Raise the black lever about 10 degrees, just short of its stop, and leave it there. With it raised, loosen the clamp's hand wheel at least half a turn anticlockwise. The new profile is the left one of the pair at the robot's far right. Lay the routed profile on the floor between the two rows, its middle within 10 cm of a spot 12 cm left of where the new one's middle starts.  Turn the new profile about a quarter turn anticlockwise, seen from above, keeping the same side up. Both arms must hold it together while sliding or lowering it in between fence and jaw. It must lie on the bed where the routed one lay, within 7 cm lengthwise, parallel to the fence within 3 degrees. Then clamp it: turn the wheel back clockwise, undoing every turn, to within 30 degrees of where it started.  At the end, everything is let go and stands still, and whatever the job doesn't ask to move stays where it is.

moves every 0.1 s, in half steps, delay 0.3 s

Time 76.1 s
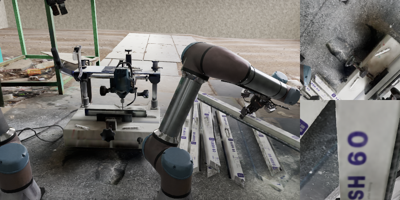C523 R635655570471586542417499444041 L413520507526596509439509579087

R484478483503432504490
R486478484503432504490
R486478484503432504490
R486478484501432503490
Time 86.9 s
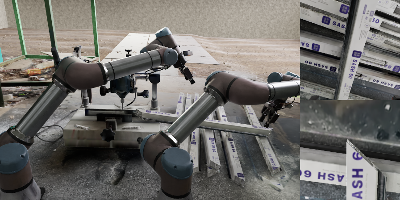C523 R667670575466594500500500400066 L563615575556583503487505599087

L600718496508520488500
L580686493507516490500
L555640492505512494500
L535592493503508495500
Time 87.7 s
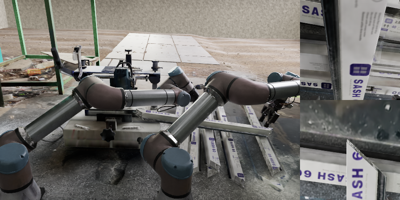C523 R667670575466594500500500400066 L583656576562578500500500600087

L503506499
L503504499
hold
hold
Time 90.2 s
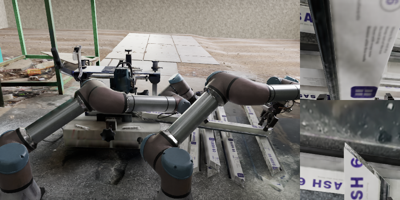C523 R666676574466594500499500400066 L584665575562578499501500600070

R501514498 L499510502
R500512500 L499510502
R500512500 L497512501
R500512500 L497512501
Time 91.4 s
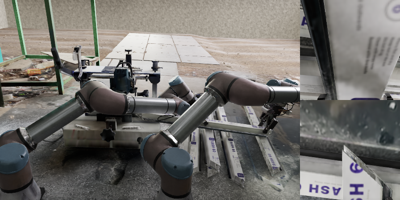C523 R666679574466594500499500400066 L584668575562578499501500600070

R500504500500502500460 L499502502500502500460
L498498504
R500500500500500500460 L496500503500500500460
R500500500500500500460 L497500501500500500460
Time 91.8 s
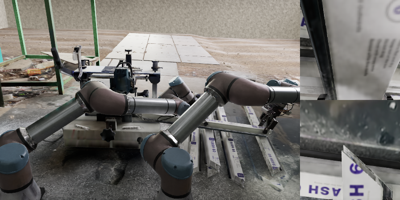C523 R666680574466594500498500400049 L584669575562578498502500600059

R500500500500500500460 L498500499500500500460
R500500500500500500460 L498500499500500500460
L498500499500500500460
L498500499
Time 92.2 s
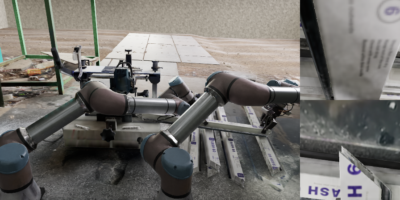C523 R666680574466594501498500400041 L584668575562578498502500600041

R499494502 L497498501
R497486501 L496496500
R495474502 L493490501
R492464503 L489486504501498503490
R494464504 L490486502
R493454505 L489482504
R491452504502498501490 L487480504500498504490
R491452504 L487480504
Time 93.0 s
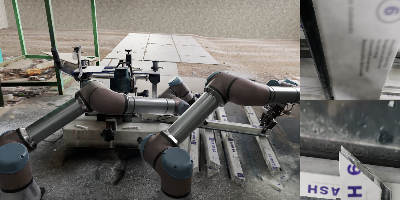C523 R666679574465594500498500400041 L583668575562578498502500600041

R488448505 L485478504
R486446506 L482478504500500504490
R486446506 L482478504
R481448506 L478478504502500505490
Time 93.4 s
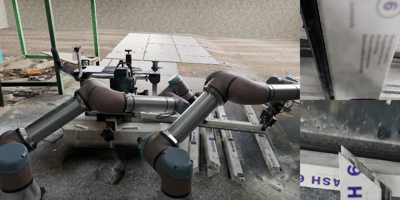C523 R665675574465594500498500400041 L582666576561579499502500600041

R479448505500500500490 L476478504501500507490
R479450505 L476480504501500507490
R475452505 L471480504501500507490
R472452506501500503490 L470480503500498509490
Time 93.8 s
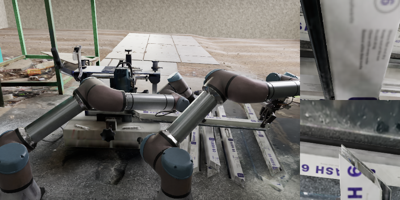C523 R663669575465594501498500400041 L580664576559580499502500600041

R475460505 L472484502501498507490
R476464504 L472486502501498507490
R476468504 L474488503501500507490
R470474503 L468490502500500509490
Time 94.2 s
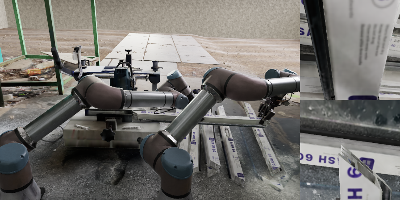C523 R660664575464593501498500400041 L577662577557582499502500600041

R463480502 L462492501500500509490
R459484502499498502490 L457494501501500512490
R456488503 L453496501501500512490
R453490504501498503490 L453496501500500513490
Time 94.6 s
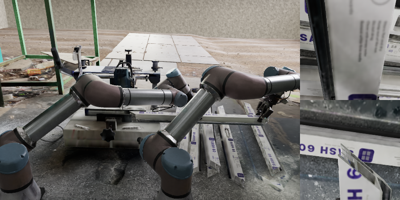C523 R657662575463593501498500400041 L574661577555584499502500600041

R452492503 L450496502500498513490
R452492503501500503490 L450496502500498513490
R452492503 L450496502500498513490
R452492503 L450496502502500514490
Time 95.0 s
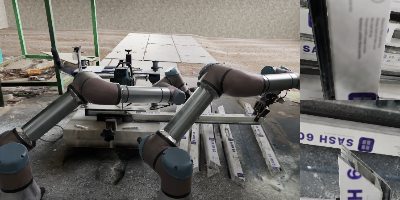C523 R652661575462593500498500400041 L569661577551586499502500600041

R452492503501500503490 L449496499500500513490
R452490503 L450496497502500514490
R452490503501500503490 L450496497501500516490
R452492503 L449496499501500516490
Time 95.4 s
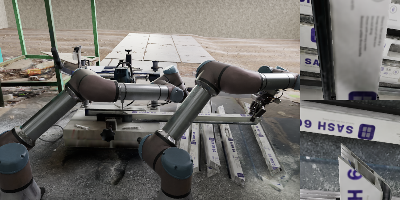C523 R647661575461592500498500400041 L563661577546589499502500600041

R452492503501498503490 L452496498499500515490
R452492503 L452496498499500515490
R452492503501498503490 L452496498501500516490
R452492503 L449496499500500518490
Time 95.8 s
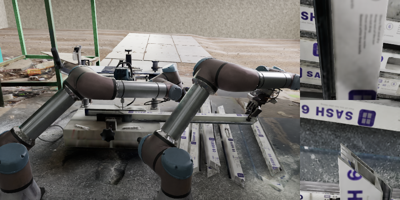C523 R641661575460591500498500400041 L557661577540592499502500600041

R452492503501500503490 L449496499501500521490
R452492503 L449496499501500521490
R452492503501500503490 L449496499500500522490
R452492503 L449496499502500523490
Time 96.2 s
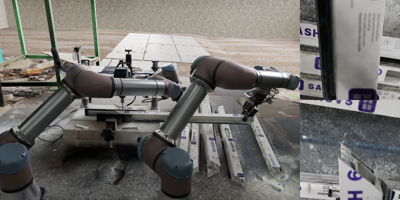C523 R635661575458591500498500400041 L551661578533594499502500600041

R452492503501500503490 L449496499502500523490
R500500500500500500490 L500500500500500500490
R500500500 L500500500
R515500501 L497494496
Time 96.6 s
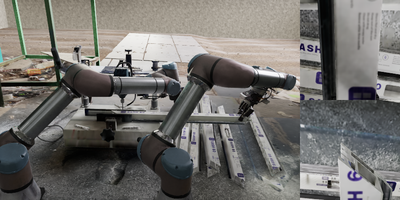C523 R630661575458591501498500400041 L545662578525597499502501600041

R518500500 L497492496
R515500501 L494490495
R513498500 L495490497
R504496497 L503490504
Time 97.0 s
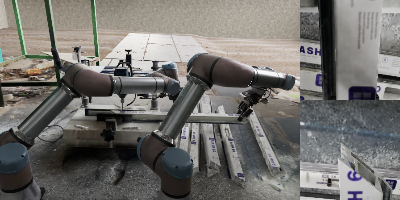C523 R629661576457590501498500400041 L545662578525597499502501600041

R494494495 L512490508
R484494492 L520490514
R482492491 L522496513
R480492495 L517496511
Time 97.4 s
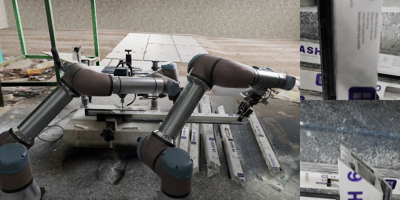C523 R629662576456590500498499400041 L545661578526597499502501600041

R489494499 L506494505
R499494506 L499490497
R501494507 L494488490
R501496507 L494488490
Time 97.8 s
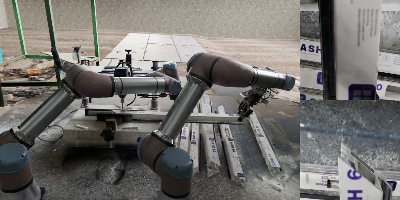C523 R630662575458591501497500400041 L546662578525597497502502600041

R502496505 L495488488
R505496503 L496490489
R507496504 L498490490
R507496504 L500490491
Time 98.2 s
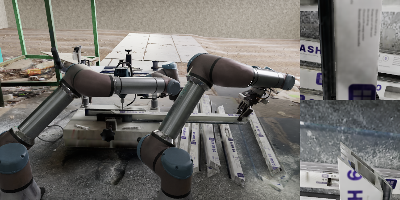C523 R629661576457590500498499400041 L546662578526597499502501600041

R507496504 L502492492
R505494503 L504492493
R501494503 L496492494499500506490
R495494502 L490492493499500511490
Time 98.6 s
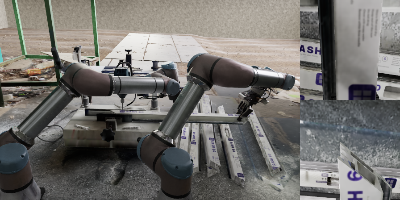C523 R629661576456590500498499400041 L545661578526597499502500600041

R490494502504500497490 L484494492499500515490
R500500500500500500490 L500500500500500500490
hold
L506500501
L506498501
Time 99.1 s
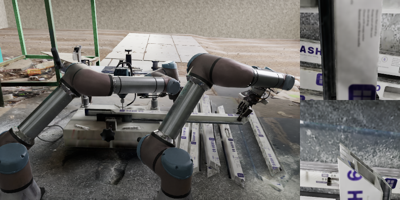C523 R628662576457590500498499400041 L545661578524597499502500600041

L504498500
L504496502
L502496501
hold
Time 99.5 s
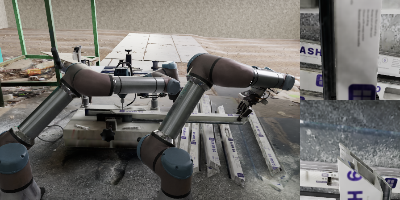C523 R628662576456590500498499400041 L545661578525597499502501600041

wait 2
L500496500
R496500500 L497496501501500503490
R493500501 L494496499
R491500500 L491496500501500507490
R488498501 L489496499501500507490
R487496500503500499490 L487496500499500511490
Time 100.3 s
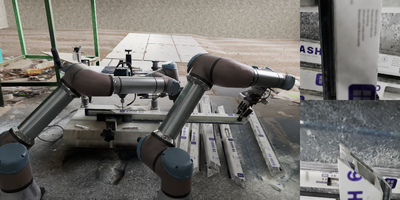C523 R629662576456590500498499400041 L545661578525597499502500600041

R482496500 L482498500500500513490
R474496503 L473500500501500516490
R465496503504498502490 L466506501499500520490
R461498503 L460508500500500522490
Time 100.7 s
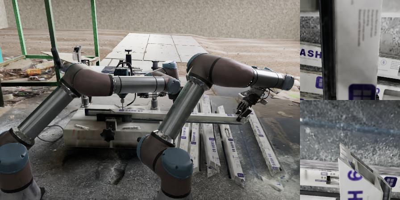C523 R627662576456590500498499400041 L544660578522597500502500600041

R456498503 L455508500500500522490
R453498504501500503490 L453508501499500524490
R452498503 L451508500499500524490
R452498503500500504490 L451508500501500525490
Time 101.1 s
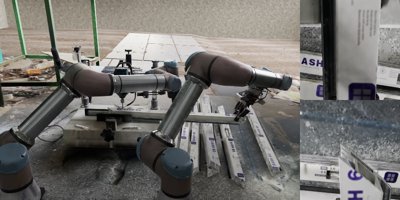C523 R624662576456590500499500400041 L540660578515599500501500600041

R452498503 L451508500501500525490
R452496503 L451508500501500525490
R452496503500500504490 L451506500500500527490
R452496503 L451506500500500527490
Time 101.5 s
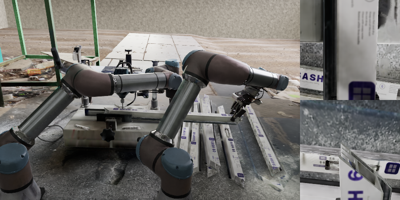C523 R618662576455589500499500400041 L534660578505600500501500600041

R452498503 L451506500500500527490
R461498503 L462506499500500522490
R463498502 L464506500499500520490
R466498501501502503490 L467506499499500520490
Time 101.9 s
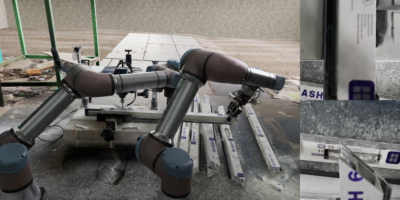C523 R613662576454589500499500400041 L528660578495600500501500600041

R468498502 L471506499500500518490
R470498503 L471506499500500518490
R470498503 L473508500501500516490
R471498504 L473508500499500515490
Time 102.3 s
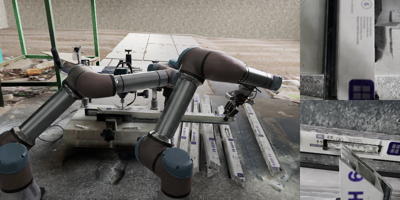C523 R608662576453588500499500400041 L523660578485599500501500600041

R474496503501500503490 L476508499500500513490
R476496504 L478506500500500513490
R477496502 L480506499500500513490
R479498501 L482506500499500511490
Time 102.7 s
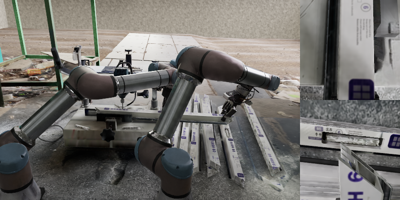C523 R605662576452588500499500400041 L520660578480598500501500600041

R481498502 L485506499499500511490
R481498502 L485508499500500509490
R483498503 L487508500500500509490
R486498502 L489508499501500507490
